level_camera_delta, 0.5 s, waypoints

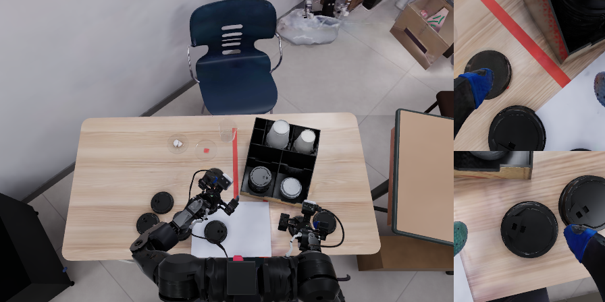R 269 1211 229, 10 87 48, 98 0 -21, 94. L 1 1195 343, 47 71 52, 73 1 -68, 93. Camera 1293, 0 92 38, 100 0 0

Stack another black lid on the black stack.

R500500500500500500501 L436520471501505496502
